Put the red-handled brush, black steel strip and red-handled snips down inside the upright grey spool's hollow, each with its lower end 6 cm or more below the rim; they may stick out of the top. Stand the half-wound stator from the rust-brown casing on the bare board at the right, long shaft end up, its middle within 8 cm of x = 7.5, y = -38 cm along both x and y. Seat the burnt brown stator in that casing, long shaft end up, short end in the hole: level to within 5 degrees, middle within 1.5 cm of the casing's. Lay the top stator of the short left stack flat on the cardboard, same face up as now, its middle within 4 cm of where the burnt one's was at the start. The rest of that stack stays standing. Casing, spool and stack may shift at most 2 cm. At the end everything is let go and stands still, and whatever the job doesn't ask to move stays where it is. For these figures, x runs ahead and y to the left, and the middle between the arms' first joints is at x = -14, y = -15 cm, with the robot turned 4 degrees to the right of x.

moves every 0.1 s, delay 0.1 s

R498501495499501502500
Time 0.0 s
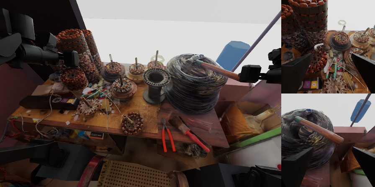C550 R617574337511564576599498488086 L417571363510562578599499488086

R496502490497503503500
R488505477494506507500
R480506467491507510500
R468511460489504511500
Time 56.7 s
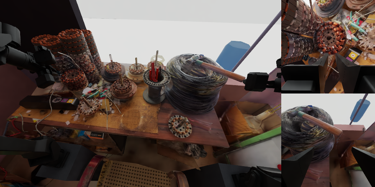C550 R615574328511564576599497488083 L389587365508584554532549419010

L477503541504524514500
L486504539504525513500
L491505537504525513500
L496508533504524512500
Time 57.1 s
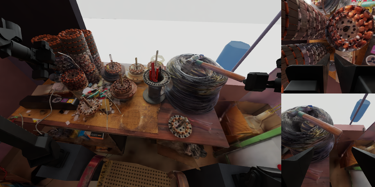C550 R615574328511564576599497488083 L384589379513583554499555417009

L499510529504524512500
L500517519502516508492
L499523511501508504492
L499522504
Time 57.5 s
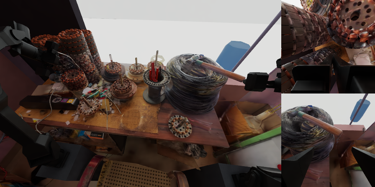C550 R615574328511564576599497488083 L384595387517583554474556422000

L500518501
L500509500
L500503500
hold
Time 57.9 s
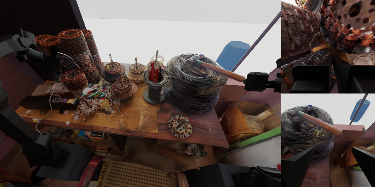C550 R615574328511564576599497488083 L384600387518583554474556422000

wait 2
L504500496
L508500493
L513501490
L514501489
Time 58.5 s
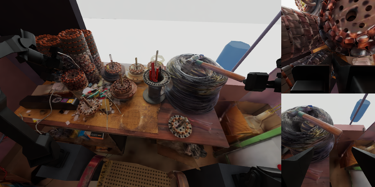C550 R615574328511564576599497488083 L385600385516582554473557422000

L517502487
L517502487
L511499492
L506496496
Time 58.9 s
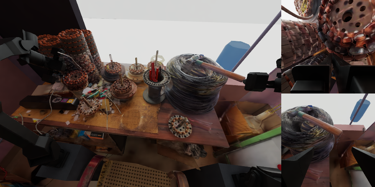C550 R615574328511564576599497488083 L391599381516582554473557422000

L504489494504498501514
L504483491508495503506
L510481480514492504508
L515482471518490505500
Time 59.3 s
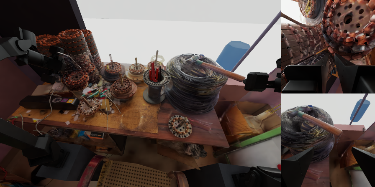C550 R615574328511564576599497488083 L393593376511577563475563427001

L517488465520489503510
L517492463521490501500
L517499465520492498514
L517503467520494497510
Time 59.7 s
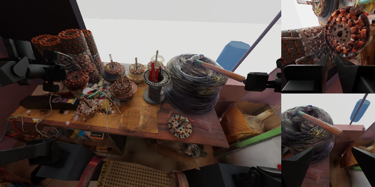C550 R615574328511564576599497488083 L401589361498553585483584448020

L515508472519496496520
L514512475517497495514
L514518480519497492516
L515523482521498489505
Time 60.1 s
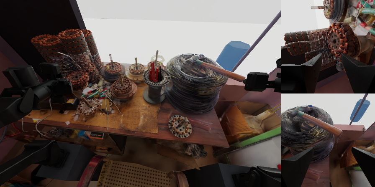C550 R615574328511564576599497488083 L406593352497532595490594468041

L510521489515499491507
L506515494509499494500
L502507498504499498500
L501502499
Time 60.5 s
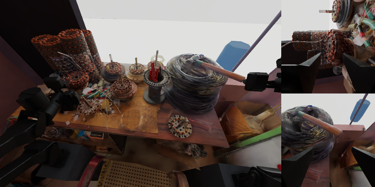C550 R615574328511564576599497488083 L409599349497516599500599484047

hold
hold
hold
hold
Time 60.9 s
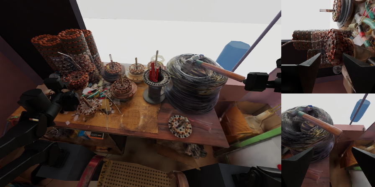C550 R615574328511564576599497488083 L409599349497516599500599484047

hold
L499501506502500500500
L499501511503499500500
L498502518504498500500
L498502522505497500500
L498502520505498500500
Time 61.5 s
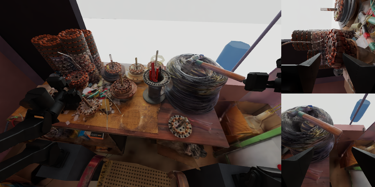C550 R615574328511564576599497488083 L409600356495511599500599489047

L498501515504498500500
L498502510502499500460
L499501506500500500460
L500501503500500500468
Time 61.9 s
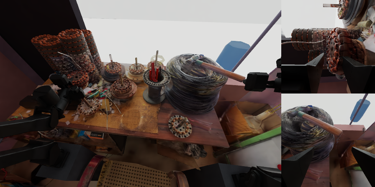C550 R615574328511564576599497488083 L408599360494507600500600493020

L500501501500500500481
L500503500499500500481
L500503500499500500481
L500502500
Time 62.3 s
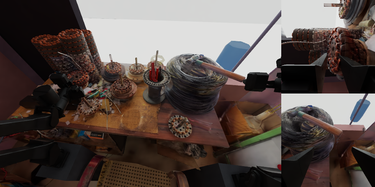C550 R615574328511564576599497488083 L408599361494506600500600494020

L500503500
L500502500
L500502499
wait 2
L499491498
L500482496501500500490
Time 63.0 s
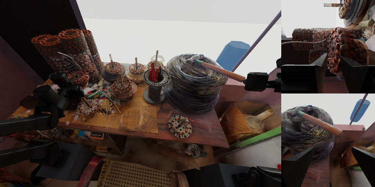C550 R615574328511564576599497488083 L408599360494507600500600493020

L504468492500501500490
L508461488498503500490
L525461483493511501490
L539465480490517502490
